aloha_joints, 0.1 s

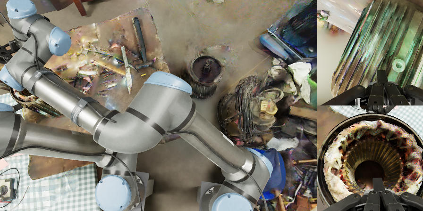R joints -25 -142 -38 -81 116 -78, 381 585 208, -34 32 -89, 60 80 6, 0. L joints 3 -130 -78 -130 52 -42, 268 672 139, 66 -69 -30, 55 72 -43, 0. Camera 81 -15 975, 29 12 -95, 14 -99 -8
[0.058, -2.260, -1.360, -2.266, 0.915, -0.732, 0.00, -0.438, -2.470, -0.666, -1.415, 2.032, -1.355, 0.00]

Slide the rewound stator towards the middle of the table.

[0.051, -2.248, -1.375, -2.257, 0.907, -0.737, 0.00, -0.447, -2.468, -0.669, -1.421, 2.026, -1.362, 0.00]
